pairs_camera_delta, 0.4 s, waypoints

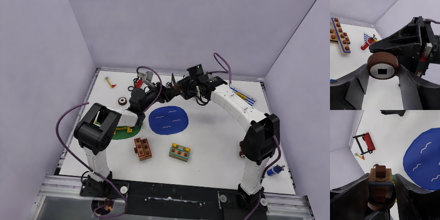R 76 -106 880, -21 -16 96, 42 88 24, 39. L 42 -93 861, 77 -58 27, 40 10 -91, 51. Camera 882, 3 -56 -83

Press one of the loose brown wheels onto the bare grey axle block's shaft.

R: position x=+0 y=+1 z=-4 rotation rx=+0.5 ry=-0.2 rz=+0.2 grip=-1 | L: position x=-1 y=+2 z=+5 rotation rx=-1.5 ry=-0.6 rz=-0.3 grip=-40
